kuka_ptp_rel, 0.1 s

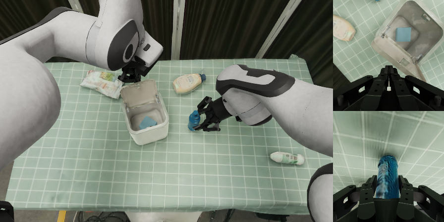R joints -22 28 23 -125 41 133 0, 508 -118 62, -14 64 -76, -98 -21 0, 38. L joints -1 14 -15 -108 4 120 59, 583 95 239, -3 1 -100, -86 51 3, 1. Camera 206 -19 874, 39 2 -92, 4 -100 -1

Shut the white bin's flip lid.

R: PTP_REL {A1 0.04, A2 -0.08, A3 -0.03, A4 -0.07, A5 -0.06, A6 0.14, A7 0.00}
R: GRIP(7.8)
L: PTP_REL {A1 -0.62, A2 -1.99, A3 -0.37, A4 -3.21, A5 -0.51, A6 1.19, A7 -0.79}
L: GRIP(0.0)
